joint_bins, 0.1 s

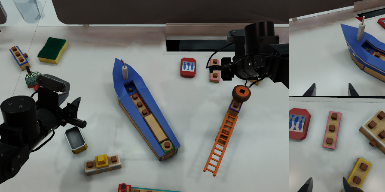R joints 6 109 90 -33 1 3, 501 -245 131, 57 6 -82, 8 -100 -2, 33. L joints -14 77 31 26 7 5, 387 193 142, 86 -33 -39, -36 -93 -1, 35. Camera -3 -8 719, 57 2 -82, 3 -100 0

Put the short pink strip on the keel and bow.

130 141 145 121 131 134 95 139 118 130 108 140 135 104
